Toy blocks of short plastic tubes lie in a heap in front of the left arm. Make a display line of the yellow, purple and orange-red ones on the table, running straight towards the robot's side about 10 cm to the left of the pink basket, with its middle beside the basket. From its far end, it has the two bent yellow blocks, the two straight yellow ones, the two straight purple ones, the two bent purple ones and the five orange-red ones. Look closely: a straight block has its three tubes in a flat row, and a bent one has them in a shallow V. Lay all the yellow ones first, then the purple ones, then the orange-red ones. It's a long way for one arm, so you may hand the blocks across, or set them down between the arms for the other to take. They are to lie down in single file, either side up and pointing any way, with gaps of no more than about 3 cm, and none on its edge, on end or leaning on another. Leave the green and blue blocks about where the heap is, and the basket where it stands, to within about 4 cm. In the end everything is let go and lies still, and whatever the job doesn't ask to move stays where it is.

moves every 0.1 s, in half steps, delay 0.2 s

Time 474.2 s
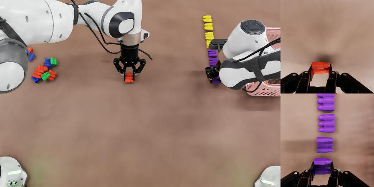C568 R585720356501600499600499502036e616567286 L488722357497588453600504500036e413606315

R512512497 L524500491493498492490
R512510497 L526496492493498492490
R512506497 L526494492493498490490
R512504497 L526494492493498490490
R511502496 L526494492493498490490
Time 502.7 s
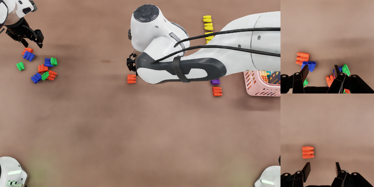C568 R502704356501600502600499501062e588584290 L377707392503600500599497485064e369569299

R452540509 L451514524500522504500
R455538508 L453516525498520504500
R465538504 L464518521498516504500
R470540504 L469522519498514504500
R472542503 L474524519498514504500
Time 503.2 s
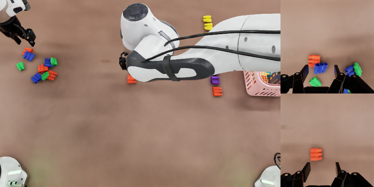C568 R497704357501600502600499500062e585588292 L370707394502600500598498478064e367569299

R475544502 L476526520498514504500
R473546501 L473528520498512504500
R473546501 L473528520500512504500
R473546501 L471528520500512504500
R478542501 L476524520500512504500
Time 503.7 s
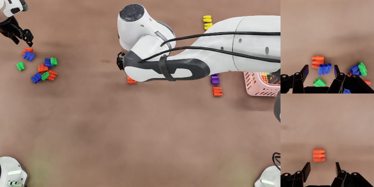C568 R495706358501600502600499500062e583590293 L368708394502600500597498475064e366570300

R482538501 L480520519500510504500
R485536500 L484518519500510504500
R487534500 L487516518500508504500
R487534500 L487516518500508504500
R487532500 L488516516500508504500
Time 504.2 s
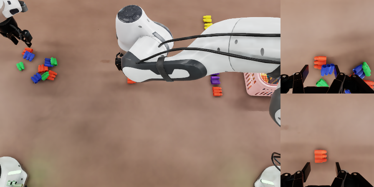C568 R493708358501600501600499500062e582593293 L366709395502600499597498474064e365571302

R489524499 L491516515501506503500
R493512501 L493512510
R495502502 L497508507
R499494502
R502492501 L504496502
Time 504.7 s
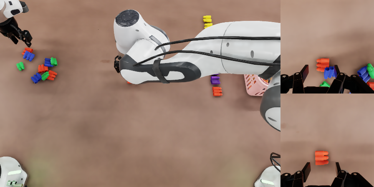C568 R492712358501600500600499501062e580595294 L364712397500600499596500471064e364572304

R503494499 L505494498
R503496497 L503494497
R505496498 L502496496
R505496498 L500496496
R503496497 L500496496
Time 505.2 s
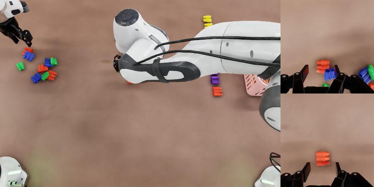C568 R491712358501600501600499501062e580595294 L365712398500600500596500471064e364573304

R503496497 L500496496
R506496496 L500496496
R506496496 L500496496
R506498496 L500496496
R506500496 L500496496
R503502497 L500496496
L501496494
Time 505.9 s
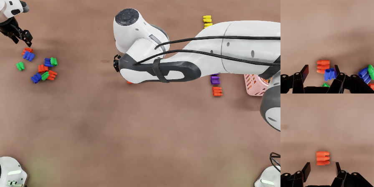C568 R492711358501600501600499501062e580595294 L365712398500600500596500471064e364573304

L501498494
L501500494
L501500494
L500500496
hold
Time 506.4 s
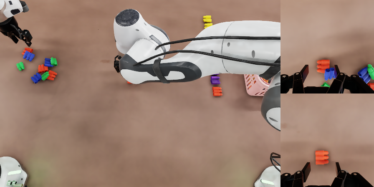C568 R492711358501600500600499501062e580595294 L365711397500600500596500471064e364572304

hold
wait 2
R494512504500498500500 L498514504502502501492
R489526506502494501500 L498528508502504501492
R488540508 L498542510502506501492
R488556508 L497554512
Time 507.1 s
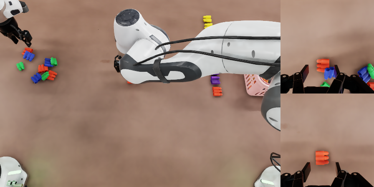C568 R492711358501600501600499502062e580595294 L365712397500600500596500471057e364572304

R490562507 L496560514
R490560507 L496562514
R489550504 L497554512
R490538502499498497500 L498546508498502499500
R489526504 L498534510
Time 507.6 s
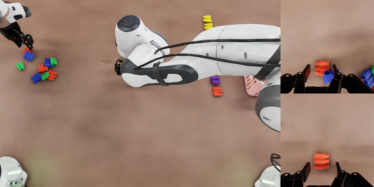C568 R492719358500600500600500503062e579598296 L365718396500600500595500469056e364574306

R487516505 L496524514
R486512507 L495518515
R485510508 L495516515
R486512507 L497516516
R488512508 L497516516
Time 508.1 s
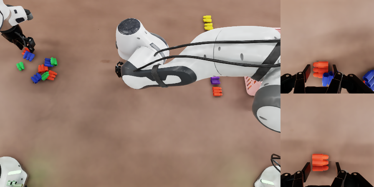C568 R492721357500600500600500504062e578600296 L365720395501600499595499469056e363576308

R491510505 L497516516
R496504505 L495514515
R500500504500500500460 L496510514499502502460
R504496502500502500460 L496506509499502502460
R504494500500502500460 L498500504499500502460
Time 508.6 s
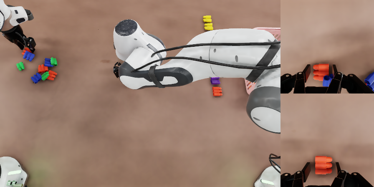C568 R490723358500600500600500504060e577602297 L365722397501600500595499469054e363577309

R505496498500502500460 L501496498499500502463
R505496498500502500464 L501498494499500502464
R505496498500502500464 L503498495499500502464
R505496498500502500464 L503498495
R504496495 L503498495
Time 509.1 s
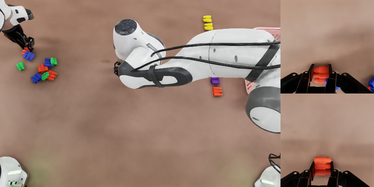C568 R490723359500600500600500504036e577603297 L365723398500600500595500468036e363578310

R504496495 L503496495
R504496495 L503496495
R504496495 L503496495
R504488495 L497496503
R504480495 L490494513
R503462497 L483480523
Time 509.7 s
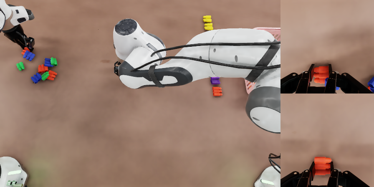C568 R490723359500600500600500504036e577602296 L365723398500600500595500468036e363578310

R503448497 L477464531
R504432495 L480434528
R503420495 L486410520
R503414493 L491392509
R502412490 L495384502
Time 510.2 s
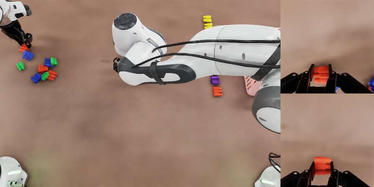C568 R490713359501600501600499504036e579598295 L362717402499600499595501469036e364577309

R501440487 L499412497
R500470487 L503446495501502494490
R498496486 L507478494501502494490
R495510487495500502490 L508496493500502491490
R494510489495500502490 L508502493500502491490
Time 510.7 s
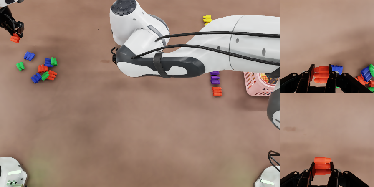C568 R491701360502600503600498504036e581592293 L361702403497600500595503469036e364572303

R492508490494500504490 L507502494500502491490
R490504493496500505490 L507500494499500493490
R492504494 L506500496
R492504498 L505498498
R494504499 L505498498
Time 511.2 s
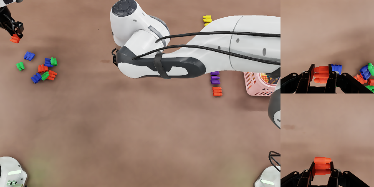C568 R491702358502600501600498504036e581592293 L361703402499600499595500469036e363571302

R493504501 L503498499
R495504502
R495504502
R496502505
R497502503
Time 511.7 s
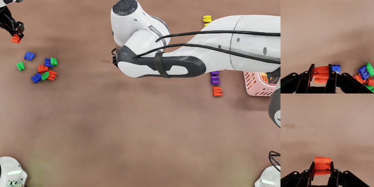C568 R491702358501600500600499503036e582592293 L362703402500600499595500469036e363571302

hold
hold
hold
hold
R517500497 L523498493
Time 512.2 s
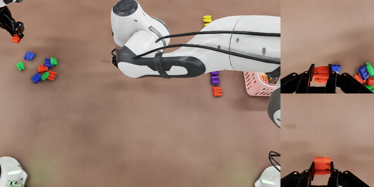C568 R491702358500600500600500504036e582592293 L362703402500600499595500469036e364571302

R532502493 L544500485
R553504485 L570502477502496501490
R572500478 L588502472502494501490
R584492471 L596502469502492501490
R589486464 L595502471504492502490
R593484462 L592504472504492502490
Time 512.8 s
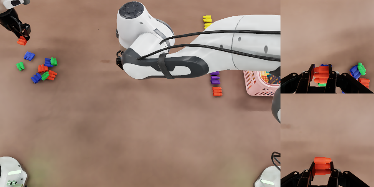C568 R496706358500600500600500504036e584589293 L373703398501600498595499469036e366570301

R592484459 L587504474506490501490
R592486459 L587506474506490501490
R591488461501502498490 L587506474505490503490
R590490462 L587504474504490502490
R590490462 L588504477504490502490
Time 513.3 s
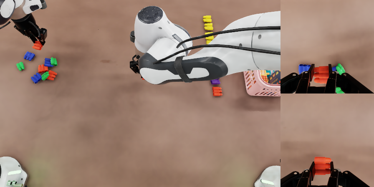C568 R511706354500600500600500504036e592580289 L392704392501600497596498473036e372569299

R589490464 L588504477505490503490
R589488464 L585504478505490503490
R589488464 L586504476505490503490
R588486463 L585504478505490503490
R587486465 L585504478505490503490
